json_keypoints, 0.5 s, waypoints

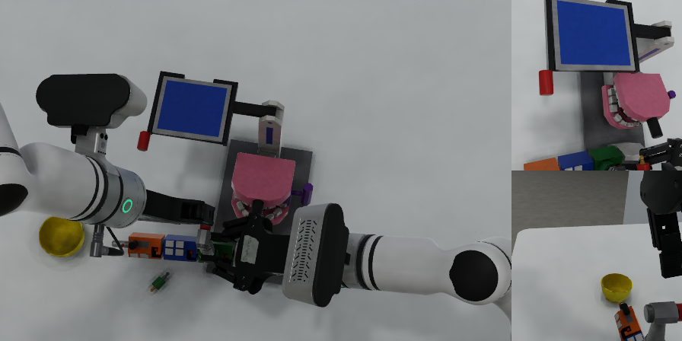R 308 69 120, 18 82 -55, 98 -17 6, 16. L 327 94 195, 14 -38 -92, -12 -92 36, 28. Camera 91 13 1029, 33 1 -94, 3 -100 0
{"right": {"points": [286.9, -29.5, 185.9, 290.8, 71.8, 119.2, 325.9, 65.7, 121.4]}, "left": {"points": [309.2, 139.5, 304.8, 323.6, 72.0, 203.7, 329.6, 116.7, 186.3]}}

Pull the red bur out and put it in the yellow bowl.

{"right": {"points": [286.9, -29.3, 184.4, 298.8, 70.7, 118.4, 318.4, 67.2, 119.6]}, "left": {"points": [314.7, 126.1, 285.7, 327.0, 58.5, 184.4, 333.3, 103.2, 166.9]}}
